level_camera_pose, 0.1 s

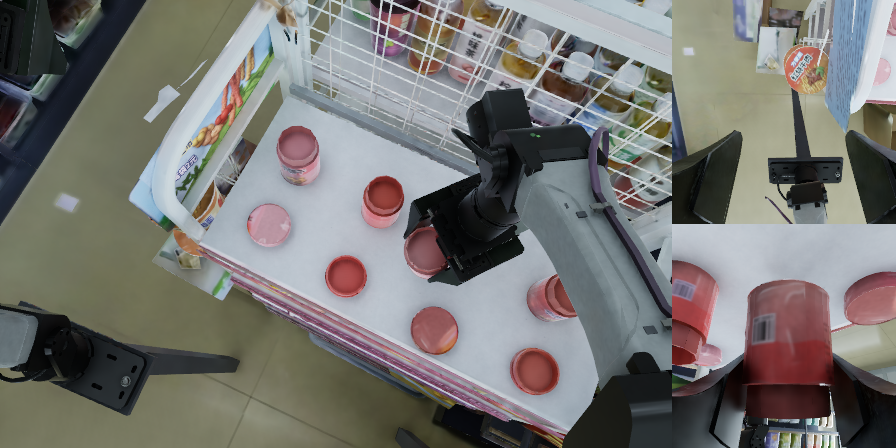R 119 642 148, -17 98 -7, 44 1 -90, 61. L -295 391 287, 19 87 45, 93 -1 -37, 87. Camera 732, 0 96 28, 100 0 0
R530661287483598493544501410061 L426598322519587545593499463087

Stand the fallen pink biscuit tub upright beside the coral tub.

R525660285465592484543501410021
